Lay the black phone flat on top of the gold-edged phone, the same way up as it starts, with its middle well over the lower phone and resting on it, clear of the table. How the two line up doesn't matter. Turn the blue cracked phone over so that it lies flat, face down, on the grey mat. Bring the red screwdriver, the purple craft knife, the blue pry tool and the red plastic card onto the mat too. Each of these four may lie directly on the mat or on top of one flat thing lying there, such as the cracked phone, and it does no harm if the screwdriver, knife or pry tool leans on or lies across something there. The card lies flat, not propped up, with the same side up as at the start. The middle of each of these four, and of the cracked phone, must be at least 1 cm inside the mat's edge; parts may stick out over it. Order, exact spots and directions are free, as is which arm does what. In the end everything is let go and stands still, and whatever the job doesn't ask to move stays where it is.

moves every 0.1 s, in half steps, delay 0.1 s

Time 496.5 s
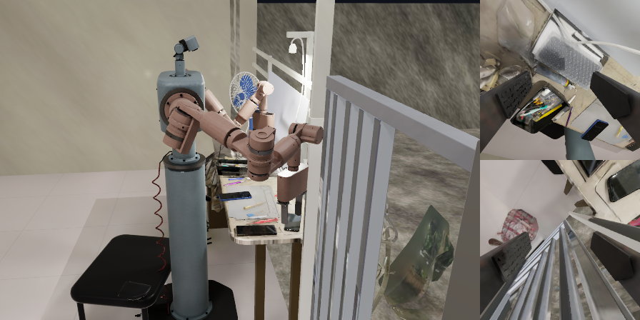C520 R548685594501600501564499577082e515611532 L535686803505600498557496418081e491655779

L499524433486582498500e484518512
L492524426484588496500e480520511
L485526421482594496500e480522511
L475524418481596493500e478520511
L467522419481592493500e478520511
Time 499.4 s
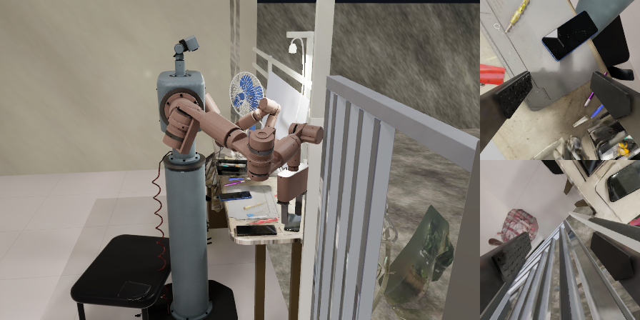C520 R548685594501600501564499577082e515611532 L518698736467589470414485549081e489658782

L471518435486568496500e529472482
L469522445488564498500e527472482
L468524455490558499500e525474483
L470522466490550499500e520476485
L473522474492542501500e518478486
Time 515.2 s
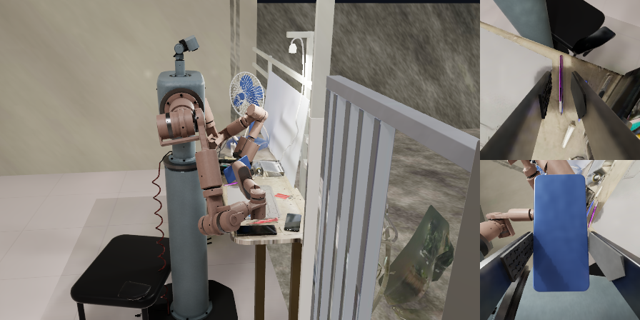C520 R495679697470513595539592500071e479671562 L493707757456587477453500588025e472670792

R467576560488444412490e609476602
R488582545486442411490e605462601
R510584528482442413490e599450599
R537578513479444416490e590442593
R557568500480448423490e577438583
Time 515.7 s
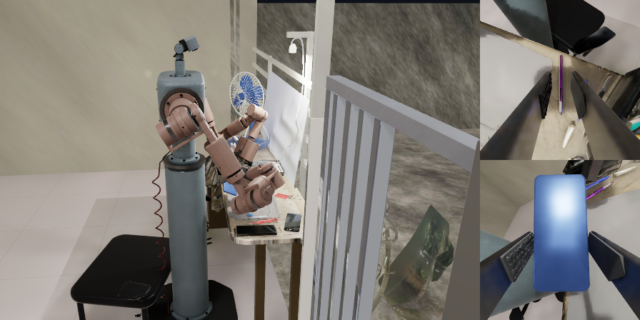C520 R490701708454557568588539527071e504664586 L493707757456587477453500588025e472670792

R570552494481454433490e563440571
R570538492481464445490e548446559
R560522492485474460490e534458545
R537510495491484477490e520474527
R514502498495494491490e509488511
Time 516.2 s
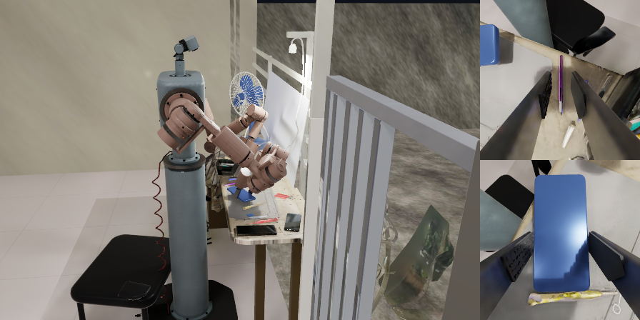C520 R505713705471585543584501554071e518652601 L493707757456587477453500588025e472670792

hold
hold
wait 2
R500512500
R500524502502502500490
R500520502
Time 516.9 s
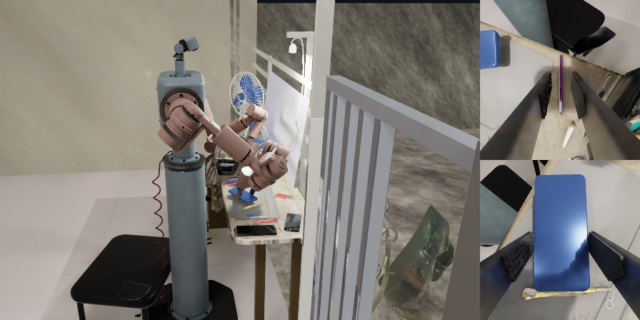C520 R507714705473587542583500555071e518651602 L493707757456587477453500588025e472670792

R498514500
R500512500
R500508500500500500514
R500502500500500500512
R500500500500500500508
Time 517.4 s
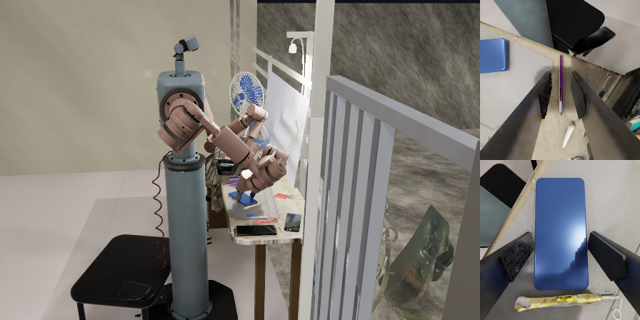C520 R507717705473587542584500555078e517652602 L493707757456587477453500588025e472670792

hold
hold
hold
R500480498
R500460500
R500438500500500500460
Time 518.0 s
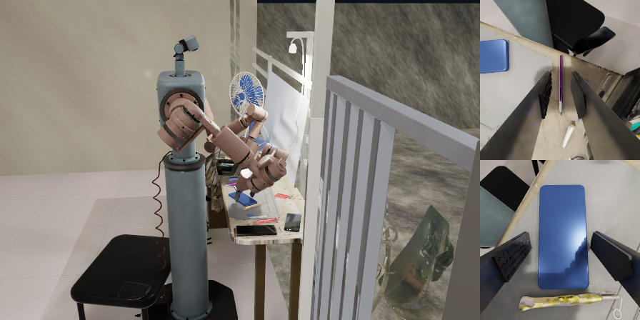C520 R506715706472586542584500555082e518651602 L493707757456587477453500588025e472670792

R502422500500500500460
R504450501500498498472
R504484501500498498488
hold
hold
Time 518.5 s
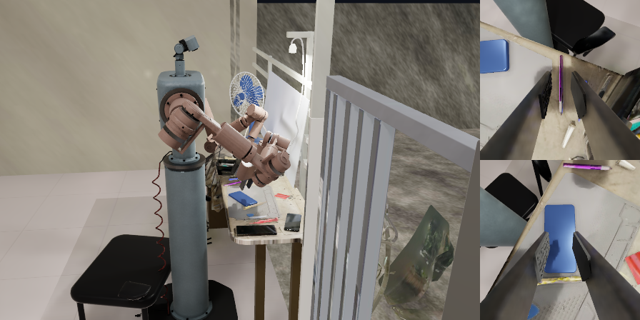C520 R507703706473586543584499555030e522647602 L493707757456587477453500588025e472670792

hold
R505502493501496496500e503498494
R518508474500486484500e510490483
R537516449498472469500e519480468
R557520427496460455500e526470455
R569518409493450447500e530460444
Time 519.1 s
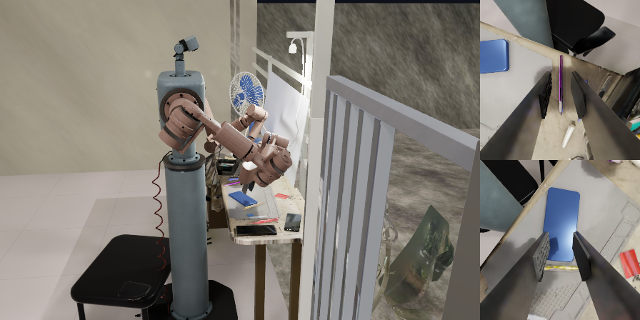C520 R511706699480590539573487567030e524644598 L493707757456587477453500588025e472670792

R575514393488442444500e531452436
R576508385486438443500e530446431
R575500383483436445500e526442427
R568494386481440451500e520442430
R559488397480446457500e515446437
